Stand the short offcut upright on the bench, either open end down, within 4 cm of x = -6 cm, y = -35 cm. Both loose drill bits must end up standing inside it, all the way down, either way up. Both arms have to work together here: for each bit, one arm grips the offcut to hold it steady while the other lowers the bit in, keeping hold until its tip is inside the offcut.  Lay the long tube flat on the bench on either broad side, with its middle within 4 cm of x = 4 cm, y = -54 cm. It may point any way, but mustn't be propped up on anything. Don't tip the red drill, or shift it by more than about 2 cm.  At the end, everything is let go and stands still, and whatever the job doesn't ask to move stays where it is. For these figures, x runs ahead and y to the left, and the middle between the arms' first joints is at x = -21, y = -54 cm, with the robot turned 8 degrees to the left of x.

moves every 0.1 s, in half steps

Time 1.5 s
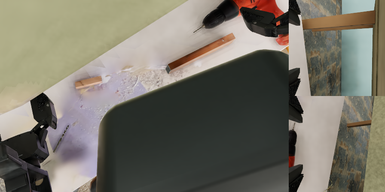C580 R558657336438556556566499575083e623620221 L429660282462528588592499540082e494635150

R493502497506494496466 L507506494498500499460
R486504492512488492466 L516512489496500498460
R467516476524472486469e549428502 L534524478491502496460e476466461
R453522468536458479483e566414519 L550534467489502495460e469452447
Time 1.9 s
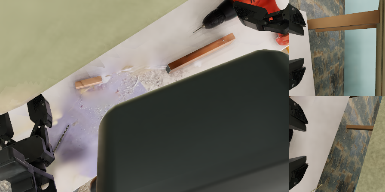C580 R553657335435552556555480581051e629613222 L433664279462532587592499540044e493631146

R441536451544446471495 L567546458485504493463
R433536448551440468500 L575556450482504492473
R428536446551438468500 L576556448480504491484e495444458
R431534449553438469500 L576554448482504492494e487446461
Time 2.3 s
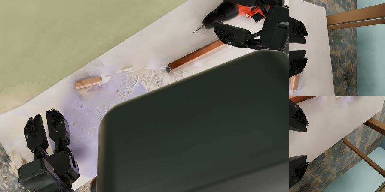C580 R542662328426549547515444581049e638605231 L444673270465542584592500539014e492621138

R432532452553438469500 L579552450482504492500
R431530454556440468500 L578556447480502491500
R427526456557440471500 L578556447480502491500
R426524456555438470500 L577556447482504492500e498464484
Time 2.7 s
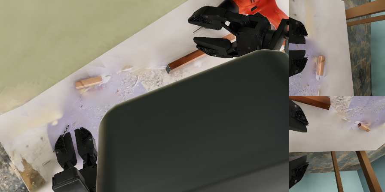C580 R526669317420551532463417541049e643607250 L461684259469556577593500537012e493612133

R424528459560438474500 L577558447482504492500e496470485
R417528461561440481500 L577556447482504492500
R412534461561440486500 L571550453482502492500
R407534463563438491500 L563546458484502493500
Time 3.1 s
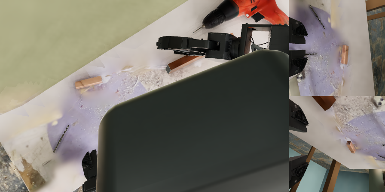C580 R510675310416551520445419480049e640615270 L474695249474566570594500535012e493607131

R405536466564436494500 L544530471489502495500
R405538466564438494500 L529520480493502497500
R405538468564438494500 L513510491
R402536465564438494500 L504506495
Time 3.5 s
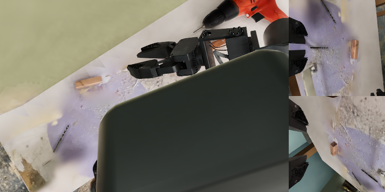C580 R491683303414550505464446424049e627628284 L479698246476570568594499534012e494606131

R402534469564438494500 L501502498
R404534466564438494500
R415530470557444495500
R424528470548450495500
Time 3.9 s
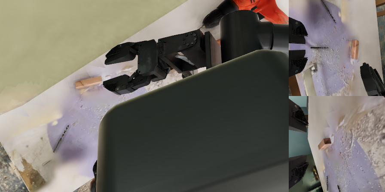C580 R474690297417555492500487401049e610637295 L479698246476570568594499534012e494606131

R447520481535466496500 Le490502498
R467512485521478496500 Le487502499
R486508492510490498500
R495502496
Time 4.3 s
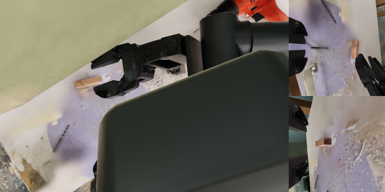C580 R468692295419558489514501401049e602638300 L479698246476570567594499534012e493607131

hold
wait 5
R494506499499498497500 L498502504498500499500
R489510500500496496500 L499504508496500500500
R479520502503490488500 L491506525490500498500
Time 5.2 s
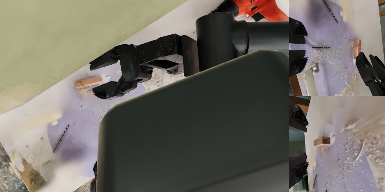C580 R466694294421560487516500401049e599639301 L479700246477573565594500534012e493610132

R475532502503486484500 L489510534485500493500
R470532504503488484500 L484508545484500493500
R474536504505490485500 L482508549481500494500
R482528501503494488500 L484506545487498494500
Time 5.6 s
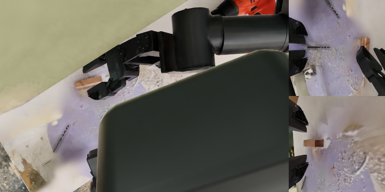C580 R461701294429569483524500403049e588640305 L477704252481583553594500534012e496624141

R490524502501498492500 L487504538493498497500e488562547
R497516501 L494508519e477534522
R497510501 L495508511
R497504501 L497508501
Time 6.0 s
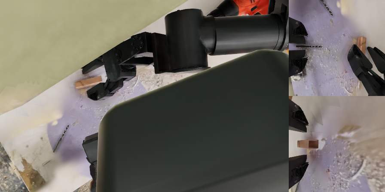C580 R461704294431571483524500403049e585641305 L476705257481583552594500534012e494631146

R498500499 L500510496
R500500500500498500460 L501510494
R500500500500500500460 L501510494e486500496
R499500502501500498460 L501510492e486500496
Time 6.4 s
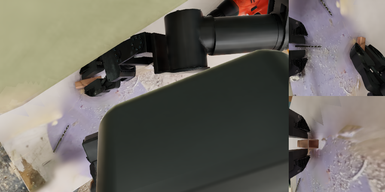C580 R461704294431571483525500403019e585641305 L476705257481583552594500534012e493631146

R499500502501500498478 L501510492
R500500500500500500485 L500510491
R501500498500500500485 L500510491
R501502498500500500485 L500510491
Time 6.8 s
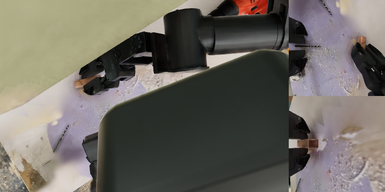C580 R460704295431571483524500403016e585641305 L476705257481583552594500534012e492631146

L500510491
L500510491
L500510491
L500510491
L500510491
L500510491
L500510491
L500510491
L500510491
L500510491
L500510491
L500510491
L500510491
L501508494
L501506494
L501506494498500499487
L501506494498500499487
L501506494498500499492
